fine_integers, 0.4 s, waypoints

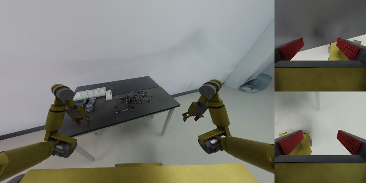R 414 -430 55, 1 -1 -100, 1 -100 1, 83. L 412 432 50, 0 0 -100, 0 -100 0, 83. Base. Camera 58 -4 637, 80 0 -60, -2 -100 -2
41375,-42973,5480,31304,129,214,8300,41174,43154,5015,-31372,39,70,8300,0,0,0

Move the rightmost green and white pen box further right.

41377,-42975,5479,31304,128,211,8300,41173,43155,5006,-31372,37,75,8300,1870,-692,-355
